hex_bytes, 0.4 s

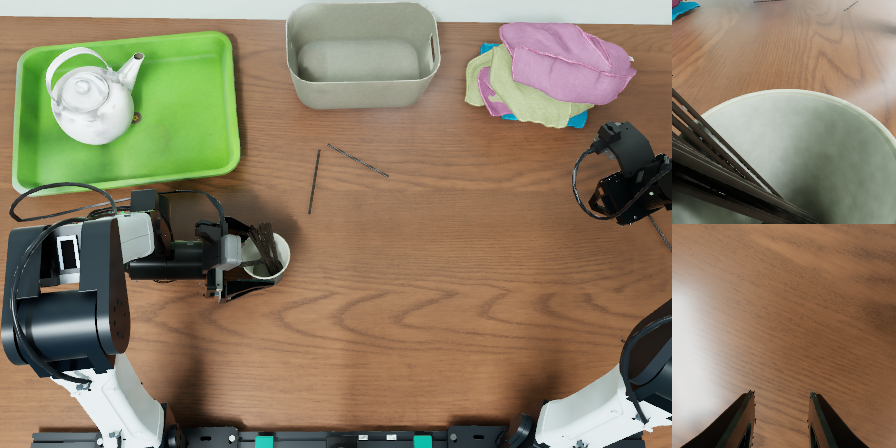R 420 771 308, -15 97 19, 90 5 44, 23. L -81 840 230, 97 23 7, 7 0 -100, 66. Camera 904, 3 94 33, 100 -3 0

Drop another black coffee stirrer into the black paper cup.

730AD97FE7CC66483FBBF800800800800800800484
